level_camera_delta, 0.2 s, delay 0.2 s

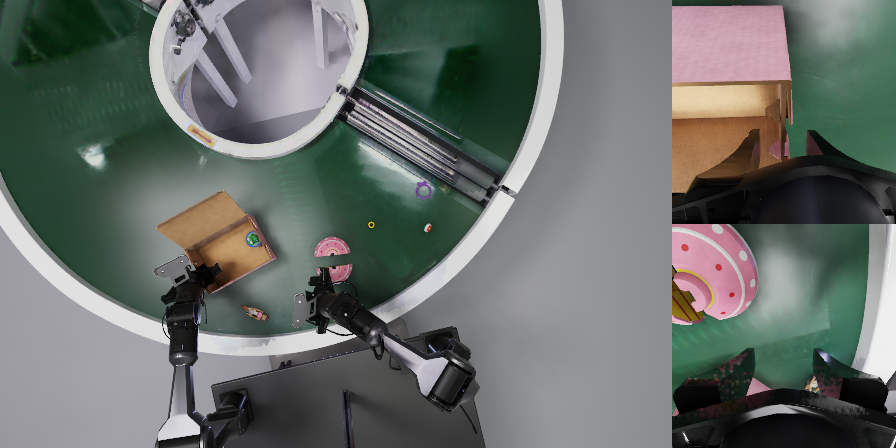R -57 1115 -145, -36 93 1, -5 -1 -100, 58. L -360 1100 -79, -28 87 40, -87 -5 -50, 36. Camera 1189, 1 100 4, 100 -1 0

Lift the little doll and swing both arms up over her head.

R443495478504519510492 L500500500500500500499
